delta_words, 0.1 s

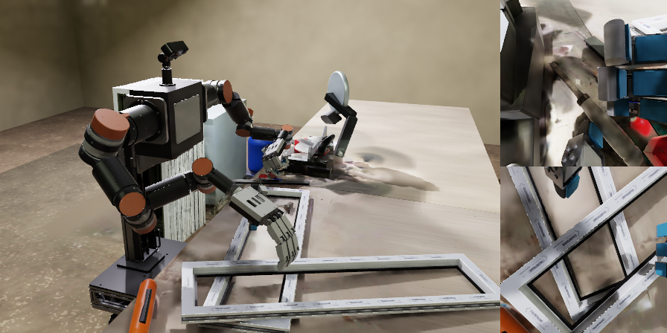R 32 695 1245, -25 95 17, -37 -25 90, 141, tips -101 -33 150, -163 -199 128, -134 -218 125, -104 -235 124. L 152 847 2205, 56 83 -5, -1 -6 -100, 0, tips -99 71 132, -90 101 127, -46 83 79, -23 100 71. Camera 863, 0 34 94, 100 0 0

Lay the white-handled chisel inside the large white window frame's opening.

R right 0 open 1t499500500i500500500m500499500r500501500 L left 1 up 13 near 6 tipaway 0t500500500
